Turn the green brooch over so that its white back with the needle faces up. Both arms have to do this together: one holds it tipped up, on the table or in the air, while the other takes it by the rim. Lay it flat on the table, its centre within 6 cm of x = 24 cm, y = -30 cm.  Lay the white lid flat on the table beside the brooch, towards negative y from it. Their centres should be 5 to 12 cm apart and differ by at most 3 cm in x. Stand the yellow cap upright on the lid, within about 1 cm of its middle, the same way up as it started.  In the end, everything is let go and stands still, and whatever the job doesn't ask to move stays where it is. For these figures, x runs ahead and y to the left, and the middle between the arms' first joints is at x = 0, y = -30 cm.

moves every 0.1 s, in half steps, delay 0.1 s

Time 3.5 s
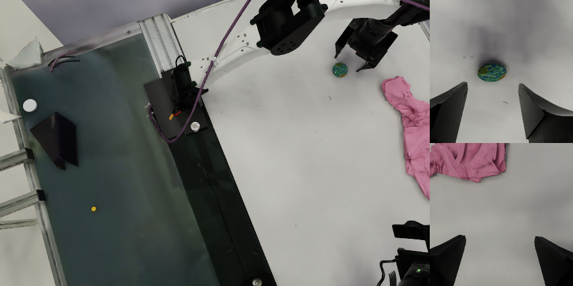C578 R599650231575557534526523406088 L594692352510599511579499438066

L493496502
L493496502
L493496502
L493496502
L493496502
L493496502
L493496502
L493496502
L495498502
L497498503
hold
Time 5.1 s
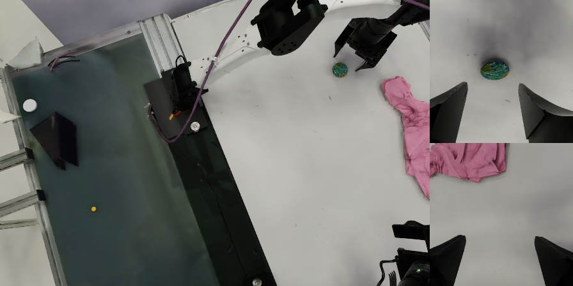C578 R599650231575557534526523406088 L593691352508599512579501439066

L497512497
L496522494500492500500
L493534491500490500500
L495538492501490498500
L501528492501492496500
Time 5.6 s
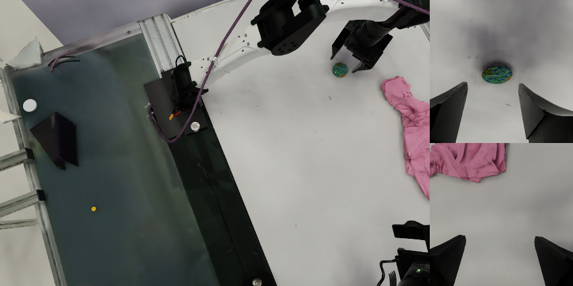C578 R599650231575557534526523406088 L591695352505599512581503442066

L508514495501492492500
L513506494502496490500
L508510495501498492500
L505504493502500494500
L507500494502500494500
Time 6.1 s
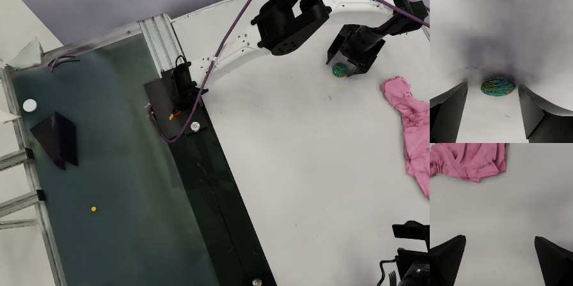C578 R599650231575557534526523406088 L591701352504599513583504445066

L507502494502500494500
L507504494502500494500
L505506493502500494500
L505506493502500494500
L507506494502500494500
L505506493
L505506493
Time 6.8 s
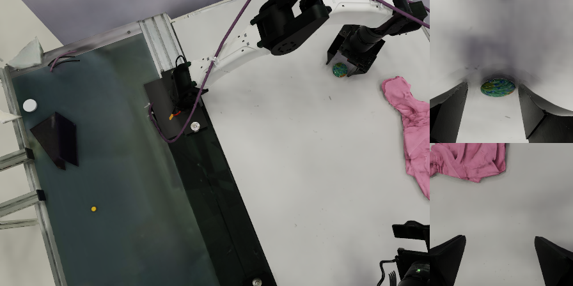C578 R599650231575557534526523406088 L591701352505599513583503445066

L507506494
L507506494
L507506494
L507506494
L507506494
L505506493
L505506493
L505506493
L507506494
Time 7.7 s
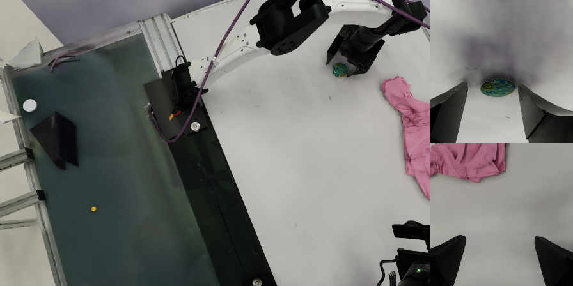C578 R599650231575557534526523406088 L591701352505599513583503445066

L507506494
R502500511503496499476 L505506493501500496468
R502502522506492500476 L505506493501500496468
R505504543511484498483 L501506496501500498477
R509504561516478498500 L494504498500500500491
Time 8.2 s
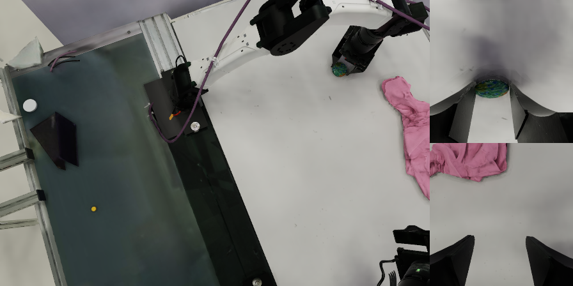C578 R598651232574557536527524407065 L592701351507599513583501445043

R511502573521472495500 L494506498500500500491
R510496581524470494500 L494506498500500500491
R507490582525468490500 L497484492497500497490
R505484581526466488500 L498462489494498493490
R499482581526466488500 L504438474486492480490
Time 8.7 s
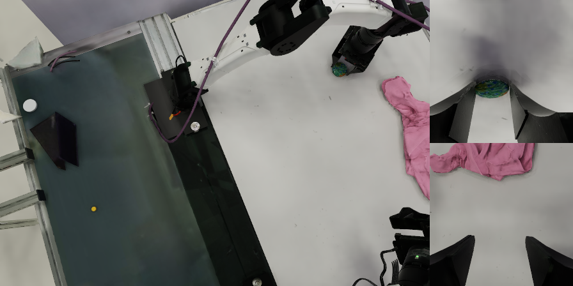C578 R599654244566554552540534415065 L592701351507599513584501445043

R498482578526464488500 L507416458478488468490
R494482577524464488500 L510402446471488459490
R492482576525464486500 L521394444468488449490
R489480573525464486500 L523404445467488447490
R486480570525464486500 L518422443465490450490
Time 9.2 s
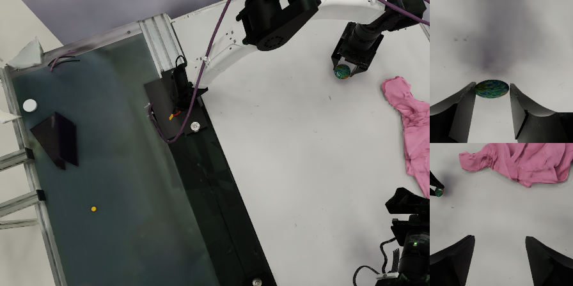C578 R599654253558546567553541426065 L591692345519598505586485452043

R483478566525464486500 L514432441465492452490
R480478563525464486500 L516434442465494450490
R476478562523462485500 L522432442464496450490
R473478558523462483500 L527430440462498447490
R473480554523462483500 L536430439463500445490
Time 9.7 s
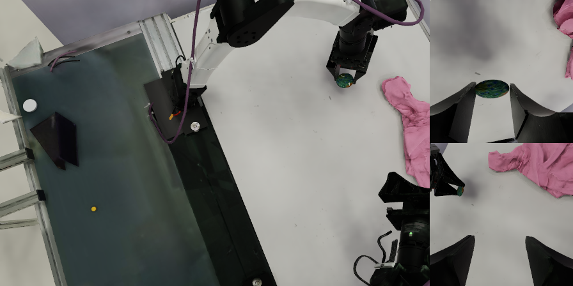C578 R596654263545537581566547442065 L589686336539592490584460462041

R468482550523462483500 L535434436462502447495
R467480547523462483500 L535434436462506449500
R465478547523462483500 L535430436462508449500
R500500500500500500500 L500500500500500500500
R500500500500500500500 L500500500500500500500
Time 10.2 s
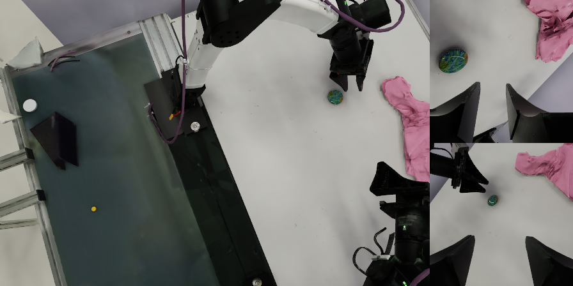C578 R592655269531527591577549460065 L591682328556579477575439474033

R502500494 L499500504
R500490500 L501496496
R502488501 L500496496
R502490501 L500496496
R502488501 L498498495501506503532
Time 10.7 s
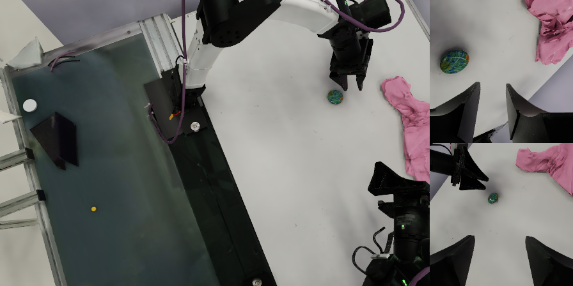C578 R592656269531528591576550459065 L591683329555580479576441475033

R502488501 L496500494504510506532
R502490501 L491504495510514514523
R502490501 L491504495514520520500
R502490501 L489506494516524525500
R502488501 L481512493518526531500
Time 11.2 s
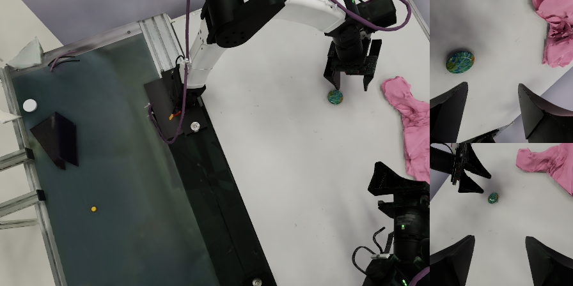C578 R592656269531528591576550459065 L591684330547586481580449469065

R502488501 L475518493519526535500
R502488501 L471522493519526539500
R502490501 L470522495519528539500
R502490501 L469522497521528540500
R502490501 L467522496519526539500
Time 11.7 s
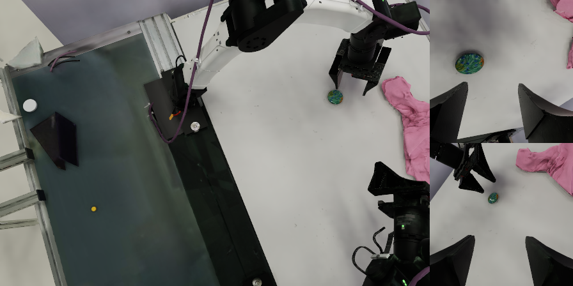C578 R592656269531528591576550459065 L591687329527595487583470454065

R502490501 L467520496519526539500
R500490500 L467518496517524539500
R502490501 L468514499517524539500
R502490501 L468510499515520534500
R502490501 L468506499511516528500
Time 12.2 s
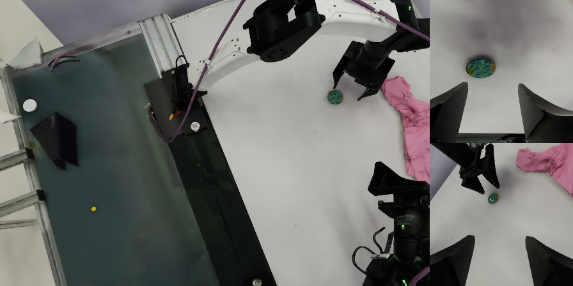C578 R592656269531528591576550459065 L591691329509599495582489443065

R500490500 L467502498507512522500
R503490499 L473496498503510514500
R503490499 L481494499501508509500
R502490501 L486494497500506506500
R500490500 L491494496499506504500
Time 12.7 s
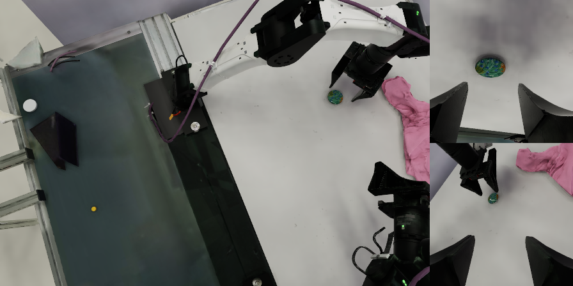C578 R592656269531528591576550459065 L588692329500600499580499440065

R500490500 L493494495499506504500
R502490501 L493496495499506504500
R502490501 L493496495499506504500
R502492501 L493496495499506504500
R502492501 L493496495499506504500
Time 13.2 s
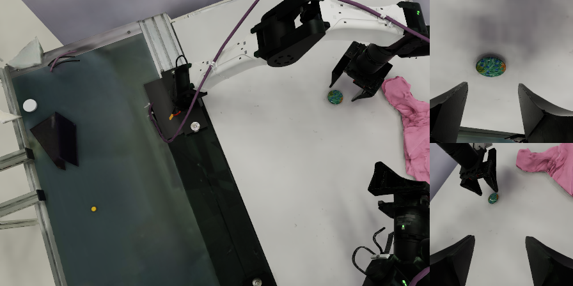C578 R592656269531528591576550459065 L588692329500600499580499440065

R502492501 L493496495499506504500
R502492501 L493498495499506504500
R502492501 L493498495499506504500
R502492501 L493498495497506503500
R502492501 L493498495497506501500
R502492501 L493496495497506501500
R502494501 L491496495499506504500
R502494501 L489498494499506504500
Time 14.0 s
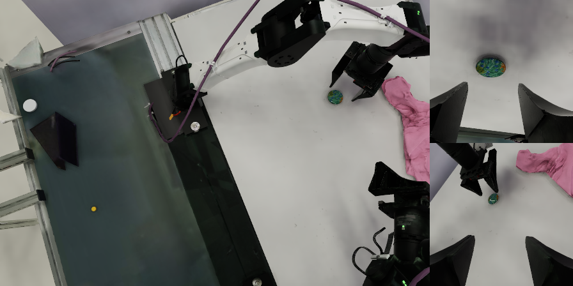C578 R592655269531528591577549459065 L588692329500600499580500439065

R502496501 L489496494499506504500
R502496501 L489496494499506504500
R502496501 L489496494499506504500
R502496501 L489496494499506504500
R502496501 L489496494497506503500
R502496501 L491496495497504503500
R502496501 L493496495
L493496495
L496498494
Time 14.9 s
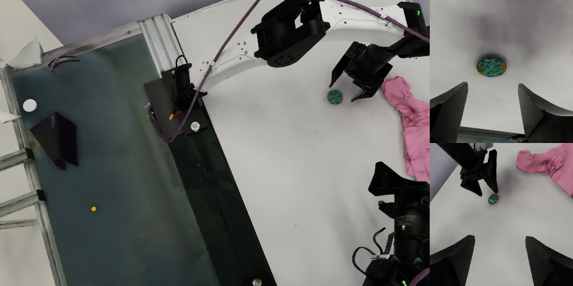C578 R592655269531528591577549459065 L588692329500600500579500438065

L496498494
L496498494
L493504495
L491510495
L487522495497500503500
L487530495
L495524496
L501520496
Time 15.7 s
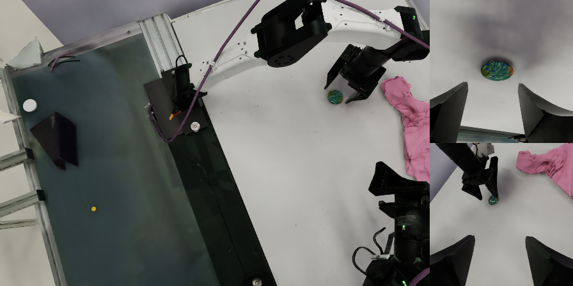C578 R592655269531527591577549459065 L585696329496600499579503438065

L505514498498500495500
L505514498
L505510498
L503512497
L500516496
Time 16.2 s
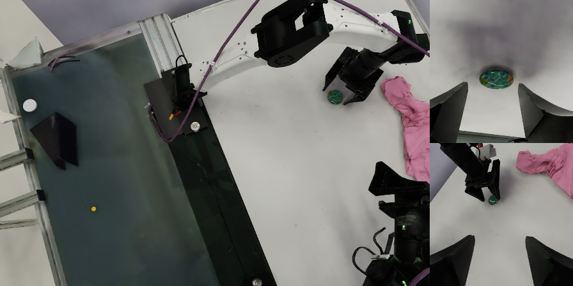C578 R592655269531527591577549459065 L586699329497600499579502438065

L500516496
L500512496
L501508496
L500508496
L500506496
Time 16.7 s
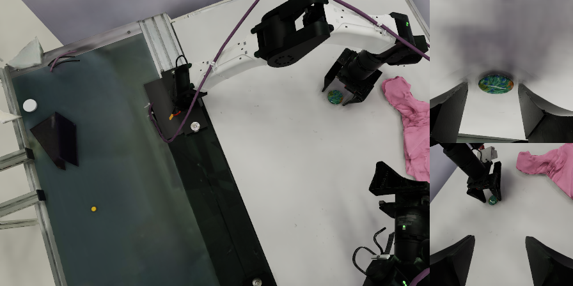C578 R592655269531527591577549459065 L586700329497600499579502438065

L500506496
L497506497
L498506495
L498506495
L497506497
L497506497
L497506497
L497506497
L497504497
L498506495
L497504497
L497504497
L497504497
L498504495
L497504497
L497504497
L497504497
L498504495
L498504495
L500502496
hold
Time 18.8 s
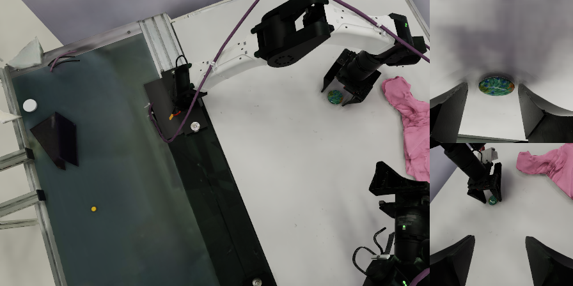C578 R592655269531527591577549459065 L585701329497600499579502438065

L501500496
L501500496498500499468
L504500495498500499468
L504498495498500499477
L507498494498500499491
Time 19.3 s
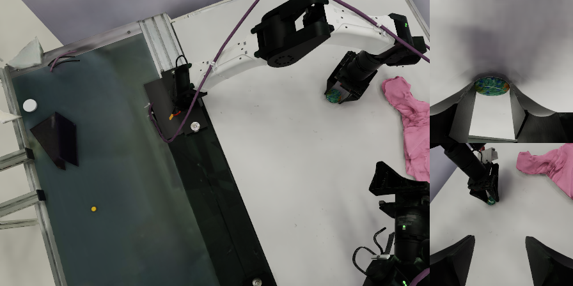C578 R592655269531527591577549459065 L585701329497600499579502438043

L507498494498500499491
L507498494498500499491
L507498494
L507498494
L506498496
L501498496
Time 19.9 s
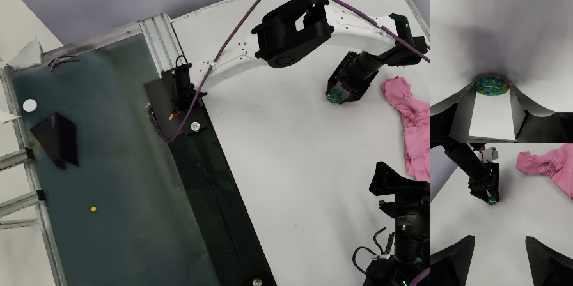C578 R592655269531527591577549459065 L586701329498600499579501438043

hold
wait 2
R497500503500498500500 L502476494494498498490
R494500504503496499500 L504454491492494493490
R490500509503490497500 L508430479484488481490
R487500512506486496500 L511410470475482469490
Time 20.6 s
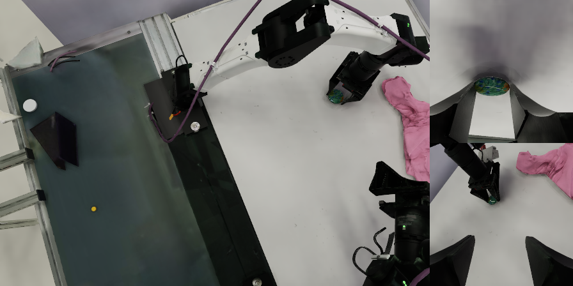C578 R592655269531527591577549459065 L587700328498600498579500438043

R482502514506482496500 L510398463470478461490
R478506517506480496500 L516396463467478453490
R477514517506480496500 L518408464465478450490
R474520518505478498500 L517426468465480452490
R472522517505478498500 L518440468464480454490
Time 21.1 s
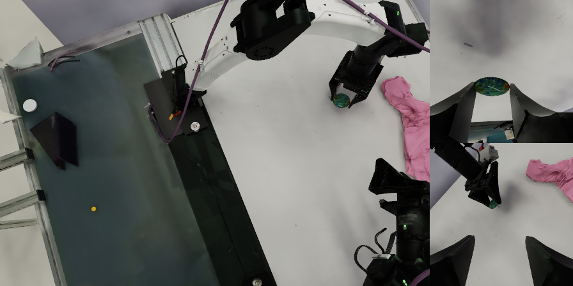C578 R591651272525520595582547468065 L584687320515597483582478447043

R468528516503476497500 L525440469462482453490
R467532513503476499500 L532440467463484452490
R463534512501476498500 L536440467463486452490
R462538511500476500500 L539440466463488452490
R460540508500476500500 L541440466463492452490
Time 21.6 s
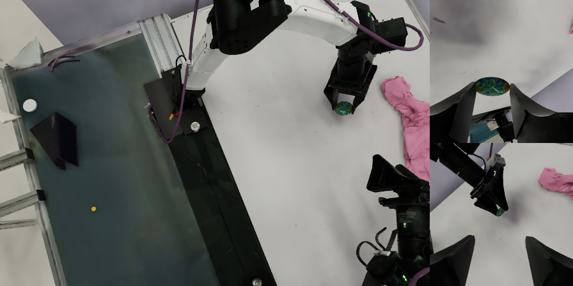C578 R588649274516514598587544479065 L584683314534588467580454462043

R460542508500476500500 L539438466463494452490
R461542507500476500500 L537434465463496452490
R461542507500476500500 L531432465462498453490
R459540506500476500500 L529428464462502453490
R460542504500476500500 L523426462464504454490
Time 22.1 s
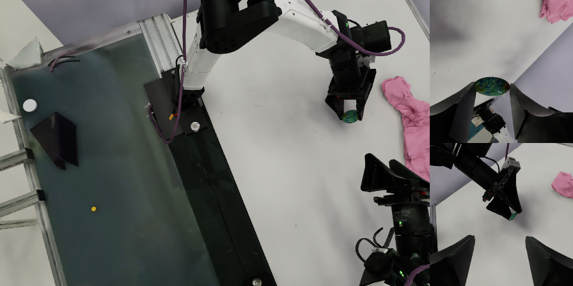C578 R585649276506510599591541490065 L587680307550573453572435476043

R458542503500476500500 L517424461464508454490
R459542501500478500500 L509422460466510455490
R459542501500478500500 L504420461466512455490
R460542500500478500500 L499418459466514455490
R460542500498476499500 L491418456468516456490
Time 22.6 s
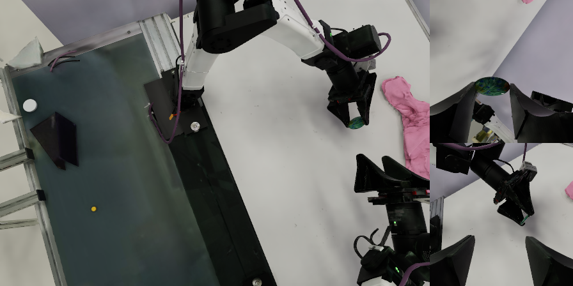C578 R580650277495505600593537503065 L588676302560553440560421490043

R460544498498476499500 L483420455469520458490
R458542497498476499500 L476418457469522458490
R458544497497478501500 L469418458471524459490
R456544496497478501500 L462422460473524460490
R457546494497478501500 L453428461474526460490
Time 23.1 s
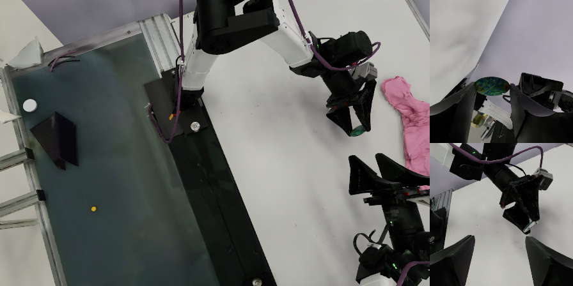C578 R576650277485502599594531514065 L585670295561534428549413500043

R459546495497478501500 L448430461476528461490
R460546493497478501500 L443434465476530463490
R460546493497478501500 L438438466477530464490
R459546491497476501500 L433446468481532467490
R459546491497478501500 L430456471484532470490
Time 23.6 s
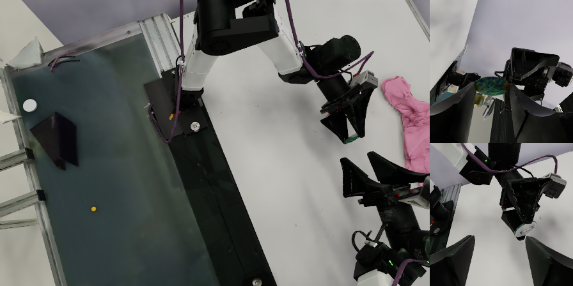C578 R573651277475499597593527524065 L578664290555517418538408506043

R465544491495482502500 L444466479488526474490
R468544490495484502500 L446474484490522477490
R469542490494486504500 L450482485492520482490
R471544491493488506500 L450486485493518485490
R473546492491488507500 L456488487495516485490
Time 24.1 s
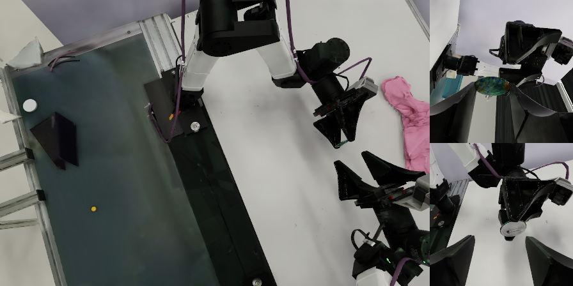C578 R569651276468498595592521532065 L571660286546506411530405509043

R475546493491490507500 L460490491495514485490
R475546493491490507500 L464492493497512486490
R477544493491492507500 L464494493496512488490
R478546491490492509500 L462494492496512488490
R478546491490492509500 L464494493498512489490
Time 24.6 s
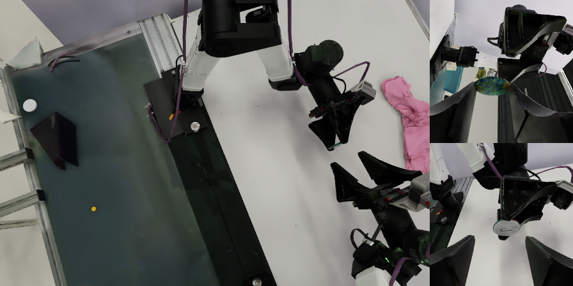C578 R568651276463497593591519536065 L567659285540502408527404510043

R479546492489492511500 L472496496499508491490
R481546493489494511500 L477496498499506491490
R483544494489496511500 L481496499498504493490
R483544494489496511500 L481498499498504493490
R483544494489496513500 L481500499500504494490
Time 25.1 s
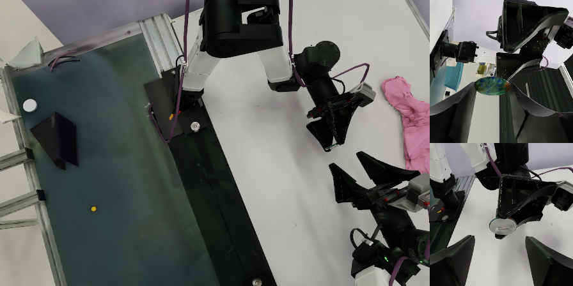C578 R567652276462497592591518538065 L565658284537500407526404510043

R483544494489496513500 L483502500500502494490
R483544494489496513500 L483500500500502494490
R483544494489496513500 L483500500500502494490
R483544494488496515500 L485500499500502494490
R483544494486496514500 L485500499500502494490
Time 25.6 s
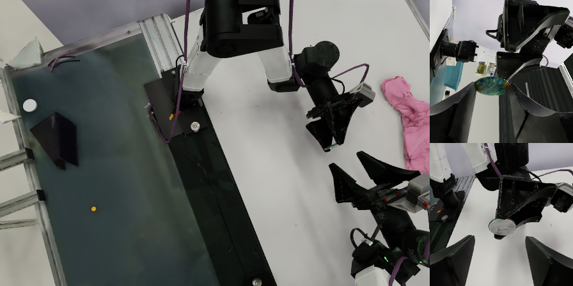C578 R567652276461497592591516539065 L565658284537500407526404510043

R483544494486498514500 L485500499500502494490
R483546494486498514500 L485500499500502494490
R483546494486498514500 L485500499500502494490
R483546494485498516500 L485500499500502494490
R485544494485498516500 L489498500
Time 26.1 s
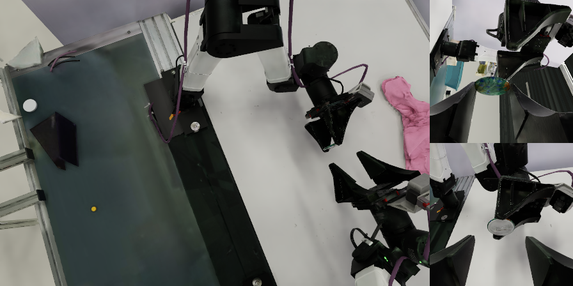C578 R567652276461497592591516539065 L564658284537500407525404510043

R485544494485498516500 L494496500
R485544494485498516500 L497496501
R485544494485498516500
R483544494485498516500
R485542494488498515500
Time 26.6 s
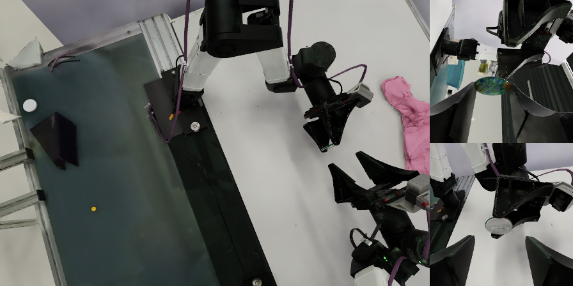C578 R566653276461497592591517539065 L563658284536499407523403510043

R491532496489498511500
R496520499493498508500
R496514499495500507500
R496512499496500505500
R496512499
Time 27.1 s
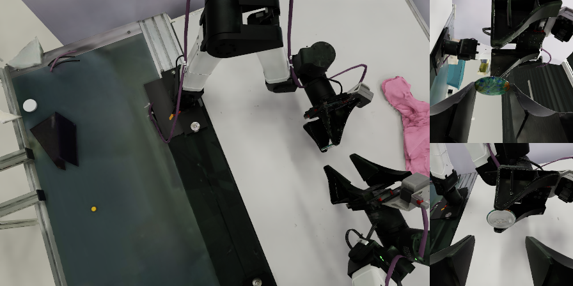C578 R565656275461499592590522539065 L563658284536499407523403510043

R494514504
R492514510
R487516523496500505500
R489516530
R494514528
R501506526
R505498526
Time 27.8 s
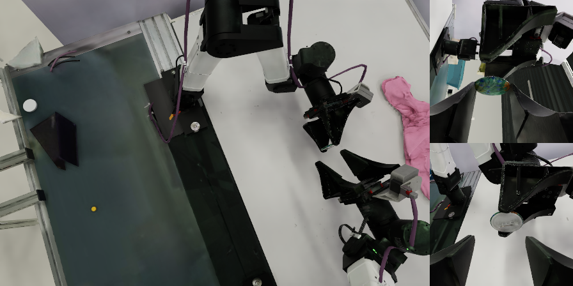C578 R562658278459500591588525540065 L563658284536499407523403510043

R505496527
R504494529
R506492524
R509492523
R506492524
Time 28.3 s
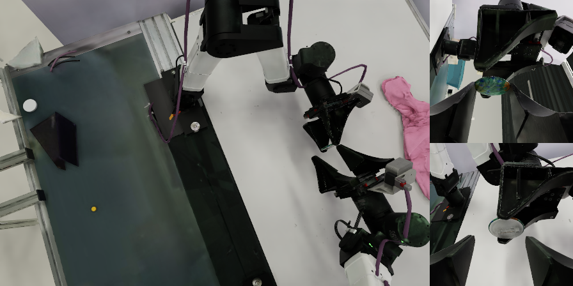C578 R560659281459500591588525540065 L563658284536499407523403510043

R507492522
R508492518
R510492514
R513492511
R511492511
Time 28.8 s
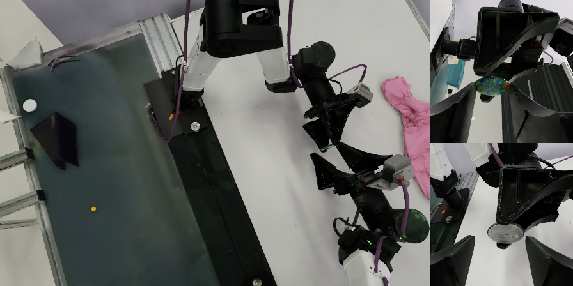C578 R560659283459500591589525539065 L563658284536499407523403510043

R511492511
R511492511
R509492510
R509494510
R509492510
R509494510
R509494510
R509494510
R509494510
R509492510
R507492509
R506494507
R503496503
R503496503
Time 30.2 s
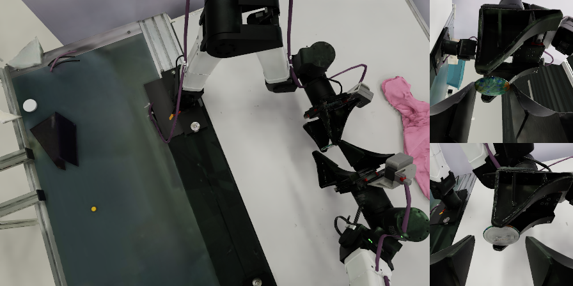C578 R561659284460500592589525538065 L563658284536499407523403510043

R503496503
R503496503
R503496503
R503496503
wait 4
R499494502
R500488504
R500490504
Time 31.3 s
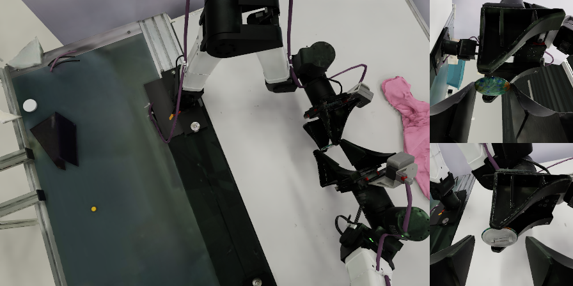C578 R561658284461500592589524538065 L563658284536499407523403510043

R499494502
hold
hold
R496500499
hold
hold
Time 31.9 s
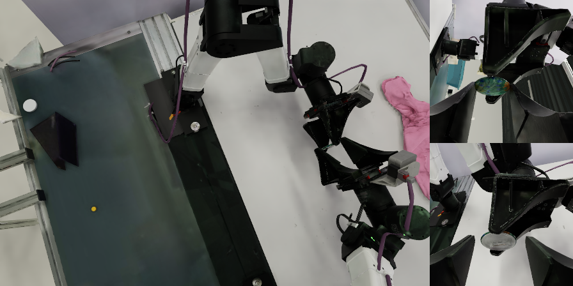C578 R561657285461500592589524538065 L563658284536499407523403510043

hold
R499496497
R499496497
R499496497
R499494497
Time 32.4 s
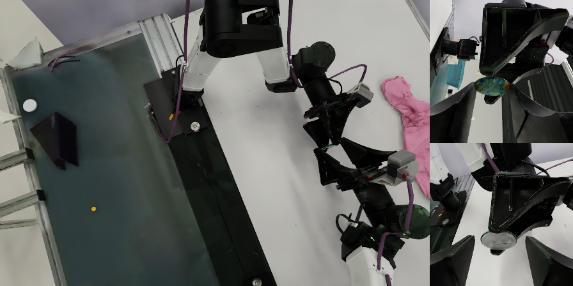C578 R561658285461500592589525538065 L563658284536499407523403510043

R499494497
R499494497
R499494497
R499494497
R499494497
R498494499
R499496497
R498496499
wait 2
R500498500500500500469
R500498500500500500469
R500498500500500500478
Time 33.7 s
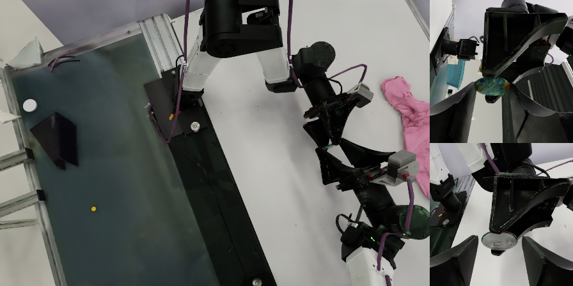C578 R561657285461500592589525538043 L563658284536499407523403510043

R500498500501500498492
R500498500501500498492
R500498500501500498492
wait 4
L501500498500500500517
L500500500500500500517
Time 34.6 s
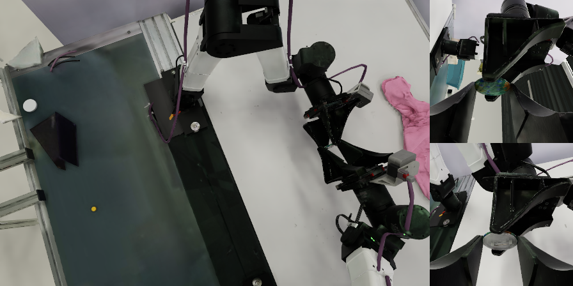C578 R561657285461500592589525538043 L563658284536499407523403510044

L500500500500500500515
hold
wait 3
L502500522501496503500
L503500542500492504500
R506504483 L519500563499480513500
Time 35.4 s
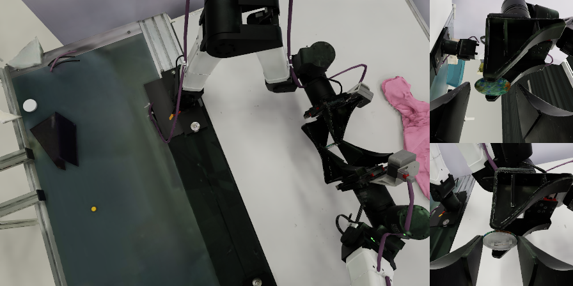C578 R561657285461500592589524538043 L563658285536499407523403510059

R514506464 L537500578499468519500
R514506463 L538504564498472521500
R510510463498498499490 L542508563499468525500
R500516472494496500490 L551514569500462528500
R493522478492496499490 L546514558502466524500
